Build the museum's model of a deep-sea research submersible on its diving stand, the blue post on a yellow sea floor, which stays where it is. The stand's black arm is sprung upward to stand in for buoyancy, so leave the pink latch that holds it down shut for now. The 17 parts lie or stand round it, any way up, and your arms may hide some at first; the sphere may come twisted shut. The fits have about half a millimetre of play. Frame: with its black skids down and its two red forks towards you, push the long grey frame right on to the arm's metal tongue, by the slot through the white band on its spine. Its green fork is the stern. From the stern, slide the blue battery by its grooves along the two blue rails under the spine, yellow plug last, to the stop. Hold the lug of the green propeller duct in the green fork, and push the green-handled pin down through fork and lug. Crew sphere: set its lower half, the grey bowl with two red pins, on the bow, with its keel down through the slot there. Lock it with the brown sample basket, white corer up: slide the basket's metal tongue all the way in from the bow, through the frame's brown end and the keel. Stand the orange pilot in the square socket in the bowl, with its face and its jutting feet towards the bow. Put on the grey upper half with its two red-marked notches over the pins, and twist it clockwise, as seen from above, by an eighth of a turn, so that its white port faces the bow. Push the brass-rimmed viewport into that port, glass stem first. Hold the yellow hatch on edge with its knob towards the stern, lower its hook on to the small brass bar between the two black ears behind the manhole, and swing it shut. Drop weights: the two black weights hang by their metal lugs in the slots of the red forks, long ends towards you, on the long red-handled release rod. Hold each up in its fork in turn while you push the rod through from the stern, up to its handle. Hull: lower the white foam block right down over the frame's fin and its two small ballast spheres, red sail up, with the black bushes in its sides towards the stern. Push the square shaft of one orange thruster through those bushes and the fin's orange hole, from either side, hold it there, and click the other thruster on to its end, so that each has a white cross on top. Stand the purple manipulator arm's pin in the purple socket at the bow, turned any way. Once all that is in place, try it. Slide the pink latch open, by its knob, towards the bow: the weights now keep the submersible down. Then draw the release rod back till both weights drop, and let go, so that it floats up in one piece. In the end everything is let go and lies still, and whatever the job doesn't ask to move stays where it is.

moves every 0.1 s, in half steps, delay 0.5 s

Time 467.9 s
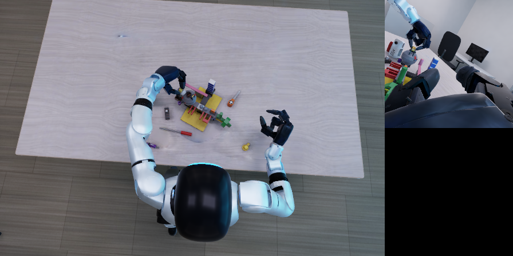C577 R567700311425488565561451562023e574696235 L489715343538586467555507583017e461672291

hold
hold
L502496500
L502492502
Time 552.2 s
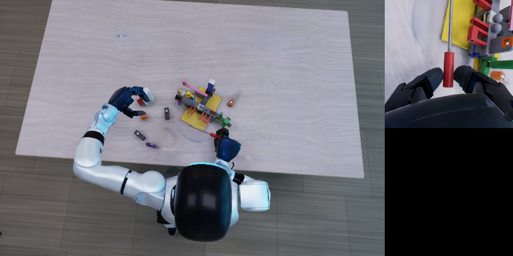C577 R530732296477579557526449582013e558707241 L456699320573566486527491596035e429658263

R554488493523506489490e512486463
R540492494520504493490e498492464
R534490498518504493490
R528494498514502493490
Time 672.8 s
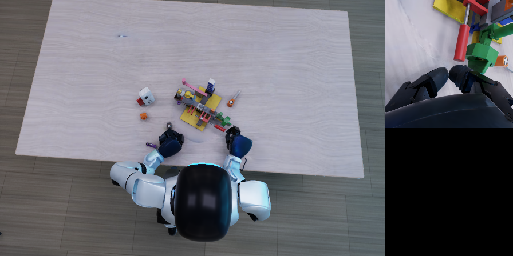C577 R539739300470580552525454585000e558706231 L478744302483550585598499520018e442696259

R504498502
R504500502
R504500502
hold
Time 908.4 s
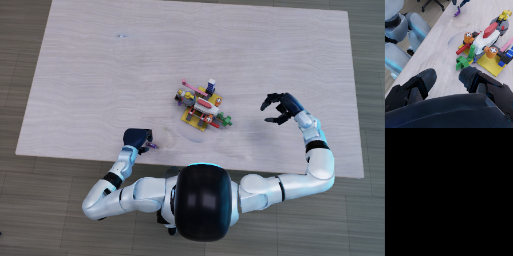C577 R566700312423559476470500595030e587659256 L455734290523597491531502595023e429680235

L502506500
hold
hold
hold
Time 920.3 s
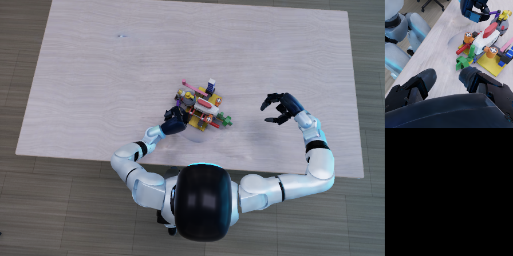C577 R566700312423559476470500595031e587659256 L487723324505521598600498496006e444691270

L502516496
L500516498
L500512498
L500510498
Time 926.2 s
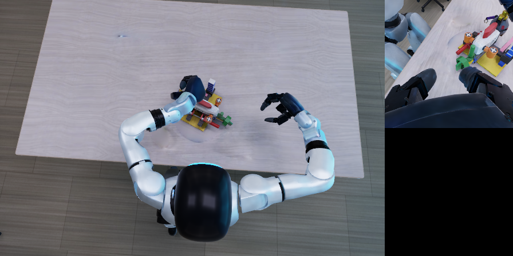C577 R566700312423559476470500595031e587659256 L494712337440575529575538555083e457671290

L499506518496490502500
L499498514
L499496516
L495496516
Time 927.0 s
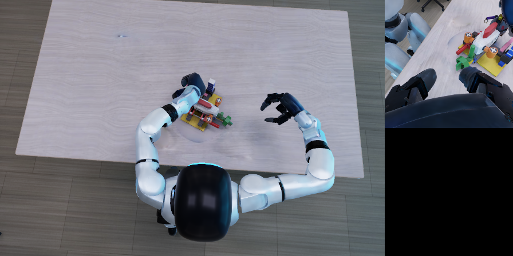C577 R566700312423559476470500595031e587659256 L493722340435575510565548559084e468675291

L502492506
L502492506
L500490508
L500490508
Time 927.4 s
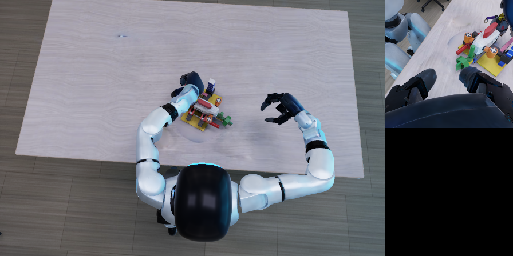C577 R566700312423559476470500595031e587659256 L492723342435575510565548559084e469675291

L502490508
L502490506
L502490506
L502490506
L500490508
L500490508
L500490508
L502490506
L502490506
L502490506
L500490508
L500490508
L500490508
L502490506
L504490506
L502490506
L500490508
L502490506
L502490506
L503486510
L499482514506500500500
L499482514
L499486512
L497488512
L495488512
L495490510
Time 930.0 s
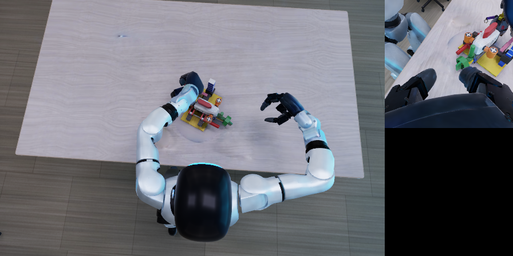C577 R566700312423559476470500595031e587659256 L492723342434575510564548559084e469675291

L495490510
L497490510
L494490508
L494490508
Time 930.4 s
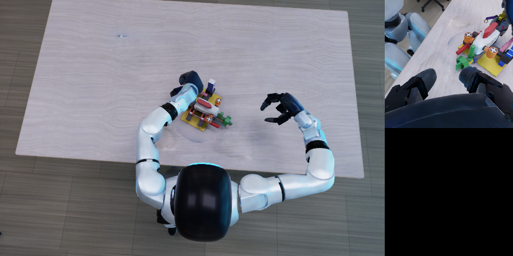C577 R566700312423559476470500595031e587659256 L491723343435575511565548560084e469675291

L496492508
L498492508
L496492508
L495494510500500500500
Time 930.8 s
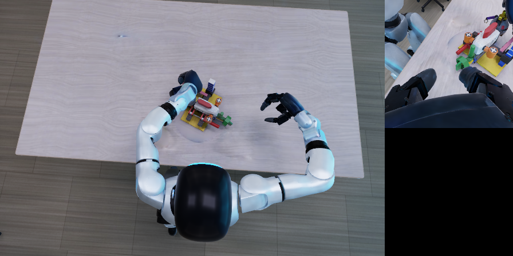C577 R566700312423559476470500595031e587659256 L490722343435575511565547560084e469675291

L491492511
L491492511
L497490510
L493488512
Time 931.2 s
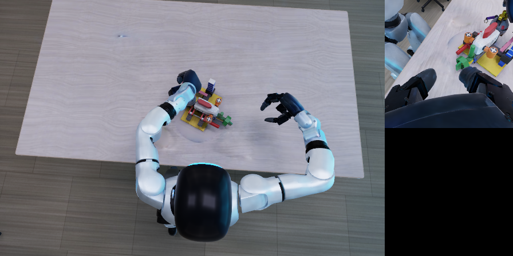C577 R566700312423559476470500595031e587659256 L490722344435575512565547560084e468675291

L491488513
L491488513
L489488515
L489488515
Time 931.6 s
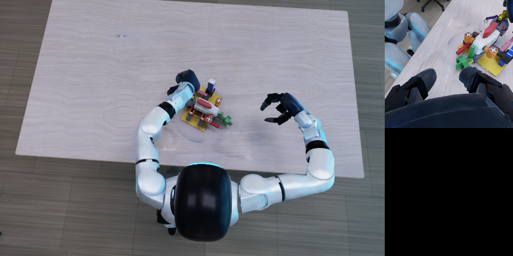C577 R566700312423559476470500595031e587659256 L488723344435575510565548559084e468675291

L493488512
L497488510
L497488510
L495488510
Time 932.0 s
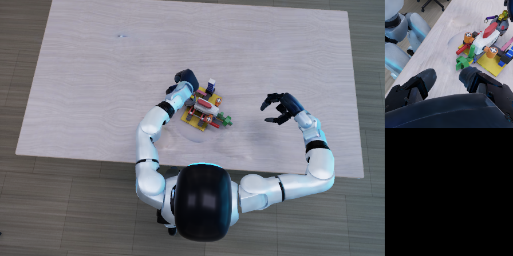C577 R566700312423559476470500595031e587659256 L487723345435575510565548559084e468675291

L495488510
L495488510
L495488510
L495488510
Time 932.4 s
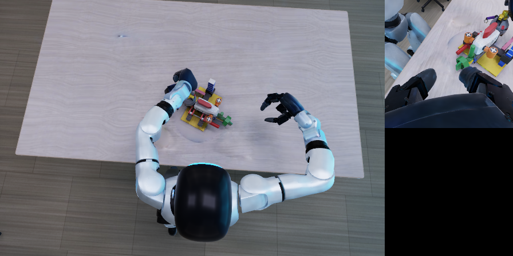C577 R566700312423559476470500595031e587659256 L485723346435575510565548559084e468675291

L495488510
L495488510
L495488510
L497488510
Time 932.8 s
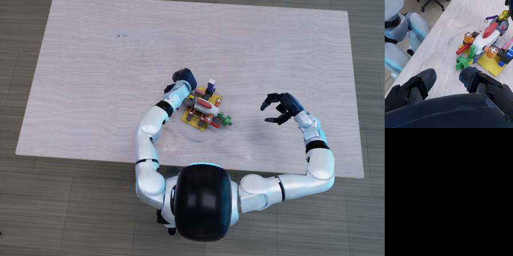C577 R566700312423559476470500595031e587659256 L485723346435575510565548559084e468675291

L498488508
L498488508
L500488508
L498488508
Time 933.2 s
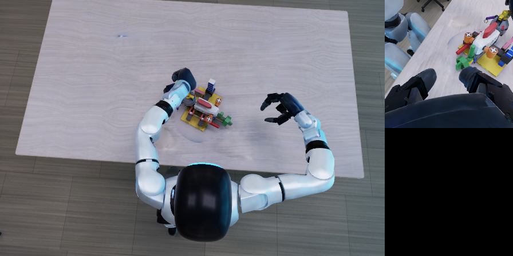C577 R566700312423559476470500595031e587659256 L484723346435575510565548559084e468675291

L500488508
L500488508
L500488508
L500488508
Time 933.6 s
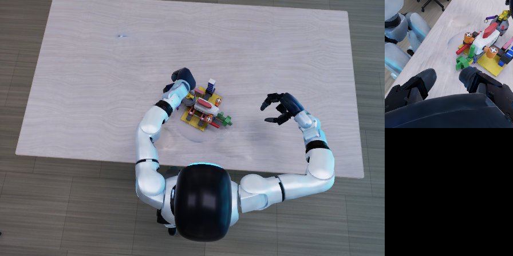C577 R566700312423559476470500595031e587659256 L484723346435575510565548559084e468674291

L500488508
L500490506
L500492506
L500496504
L500496504
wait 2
L500500500
hold
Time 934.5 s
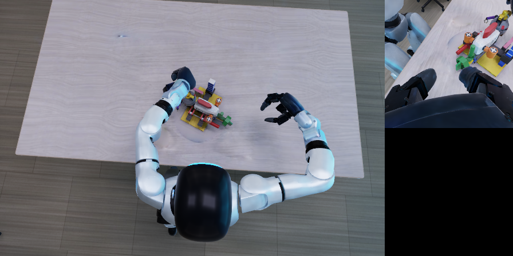C577 R566700312423559476470500595031e587659256 L484722347435575511565548560084e468674291

hold
hold
hold
R486514497510510497500 L506494492
R469526492520520493500 L513488485498500500500
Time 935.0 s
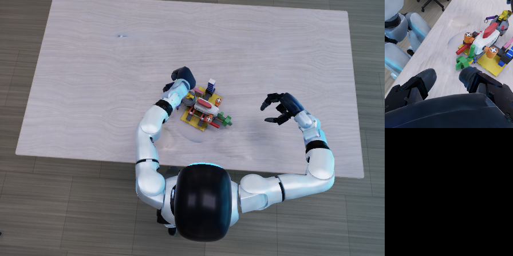C577 R566700312423559476470500595031e587659256 L484722347435575511565547560084e468674291

R455538485523526491500 L505464476488500493500
R449540485525526491500 L494444468477500485500
R463530488518516493500 L501454474479504485500
R471526490516514493500 L500456470481506483500
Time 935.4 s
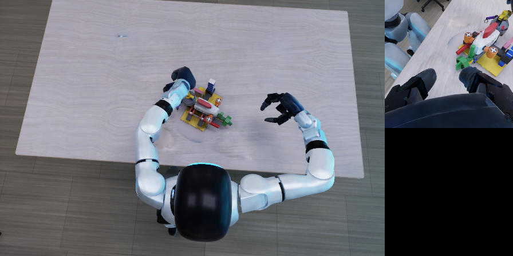C577 R566700312423560479473498596031e587659255 L484722347435575511565547560084e467673291

R471526490518516493500 L490450467481504481500
R471528488516518493500 L486446467481504481500
R463530484516516493496 L484446461485504483500
R463530486518518491500 L483450453487508483500
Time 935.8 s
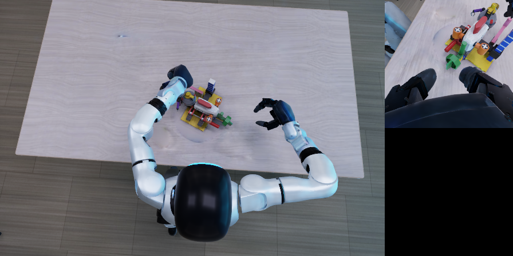C577 R559706310424565499487485598031e587658252 L481714344438578504565548559084e461669291

R465530484516514491500 L478452457491504484500
R467528486518516491500 L477462453497506490500
R465530486520518491500 L469468450504506494500
R465528484516516493500 L465470454506504498500
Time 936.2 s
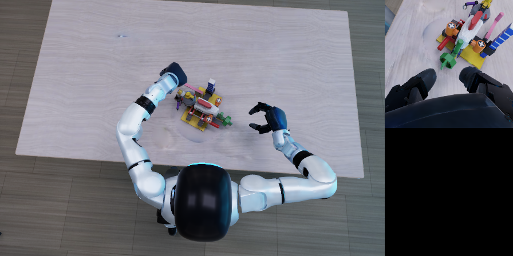C577 R555709309428567516497475597031e587660252 L477706339445583496569548554084e452664288

R465530484520518491500 L469484452512506507500
R463532484523522489500 L465498446519508517500
R467526484518514491500 L472502462519506515500
R469524484518516491500e477576487 L480512469521508519500
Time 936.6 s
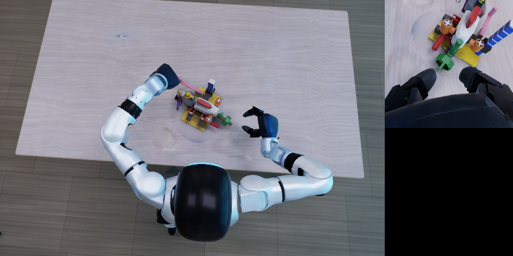C577 R549714308434568531507464593031e587666255 L468698332449586495570546555084e443660282

R467526484523520489500e463606450 L480528471521506525500
R453530487529526490500 L479524475515504521500
R468512506539530484500 L497510490509506510500
R480502507529520486500
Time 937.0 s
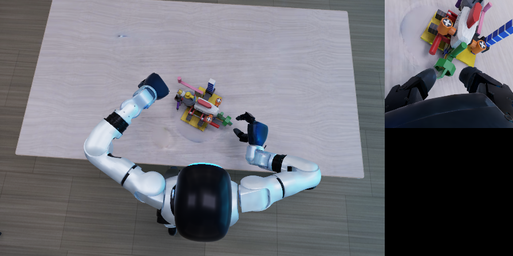C577 R543719306441566547516453587031e583678256 L460697323443582502567546558085e435658273

R482504501523516487500
R478508497521514489500
R467514490520512493500
R480506493516508493500
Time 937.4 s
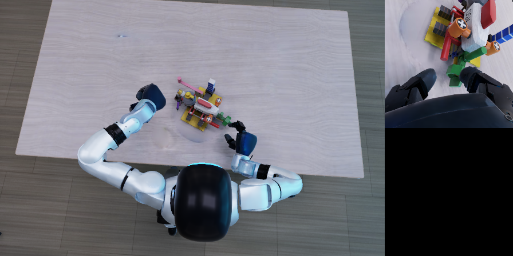C577 R536726302451562561527444578031e576694250 L458700319435575510564547560085e432658269

R480504497512504495500
R478502501508500500500
R476506501506500500500
R476506499506498500500e465512482
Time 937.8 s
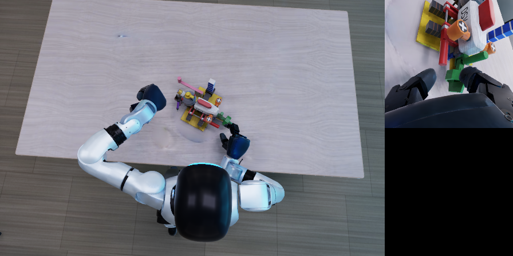C577 R533729303463558573531434568031e566703244 L458701319435575510564548560085e432658269

R474504501508498502500e463512482
R476502501508498502500
R478498499506496502500
R482496495
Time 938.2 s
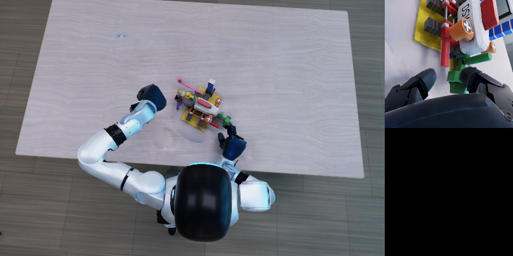C577 R532731303468556577532430564031e560706241 L458700319435575511565548560085e432658269

R480490495504494502500
R480490495504494502500
R480492495502494502500
R482492495502494504500
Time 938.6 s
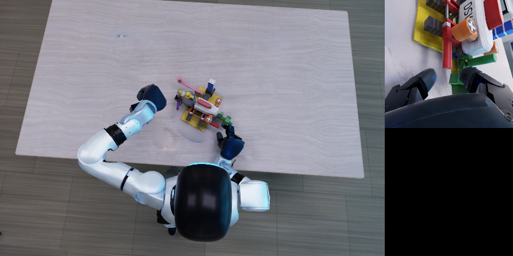C577 R531733304470554579532428562031e556708240 L458700319435575511565548560085e432658269

R480492495502494504500
R480490495502494504500
R478490495502494504500
R480490495502494504500
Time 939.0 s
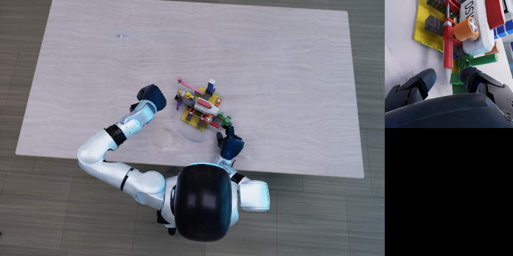C577 R531733304471554579532428562031e556708240 L458700319435575511565548560085e432658269

R480492495502494504500
R478492495502494504500
R480492495502494504500
R480492495502494504500
R480492495502494504500
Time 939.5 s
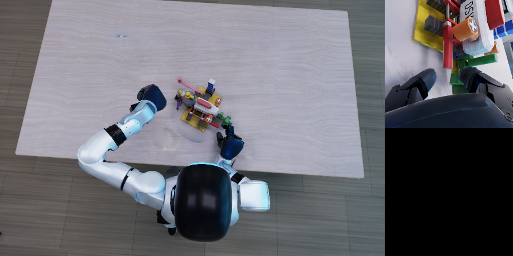C577 R531733304471554579532428562031e556708240 L458700319435575511565548560085e432658269

R480492495504494504500
R480492495504494504500
R480492495502494504500
R480490495502496504500
R480490495502496504500
R480492495502494504500
R480492495504494504500
R480490495504494504500
R480492495502494504500
